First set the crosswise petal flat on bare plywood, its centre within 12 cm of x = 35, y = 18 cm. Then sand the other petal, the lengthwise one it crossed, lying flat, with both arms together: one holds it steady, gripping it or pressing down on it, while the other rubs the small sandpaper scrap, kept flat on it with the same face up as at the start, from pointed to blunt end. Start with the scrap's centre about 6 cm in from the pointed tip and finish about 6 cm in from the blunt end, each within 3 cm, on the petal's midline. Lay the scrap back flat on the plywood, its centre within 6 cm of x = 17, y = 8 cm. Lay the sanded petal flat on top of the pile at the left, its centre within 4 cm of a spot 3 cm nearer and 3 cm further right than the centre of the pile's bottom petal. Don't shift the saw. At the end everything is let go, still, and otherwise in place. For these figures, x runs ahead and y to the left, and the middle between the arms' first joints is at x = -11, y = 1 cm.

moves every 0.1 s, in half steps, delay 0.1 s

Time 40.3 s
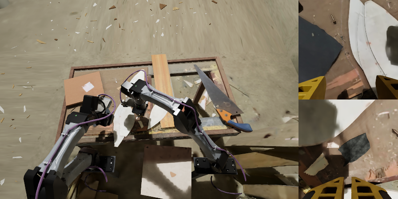C561 R485722350500600498531502595003 L440707340517587546594500465051

R498490504503500503507
R498490504
R498490504
R497492503504500502507
R497498503
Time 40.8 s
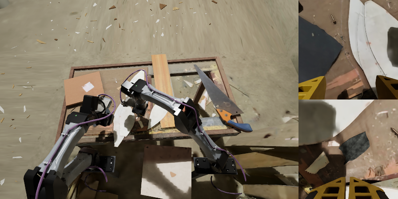C561 R485721349499600498531502595000 L440707340517587546594500465051

R498500504
R497502503
R492502507504490500540
R488504512506480501540
R484510515509470500540
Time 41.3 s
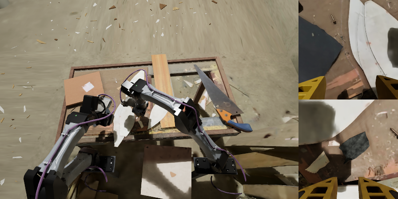C561 R485721349499600498531502595019 L440707340517587546594500465051

R478516519512466499523
R478530519510468498514
R480542520509474495500
R485550518507482494500
R488558517505488494500
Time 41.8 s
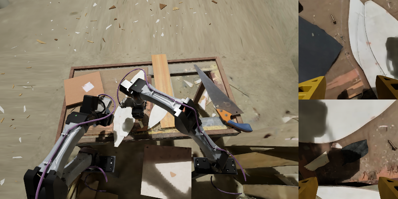C561 R483719350497600501513500599062 L440707340517587546594500465051

R489560515505492494500
R492560514503496493500
R493566510501498492500
R496572509500498489500
R499570508500498489500
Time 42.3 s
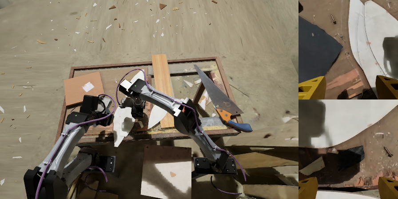C561 R482720352495600503510497599062 L440707340517587546594500465051

R499570508499498488500
R499568508500498491500
R499564508500498491500
R499558508500498491500
R499554506500498491500
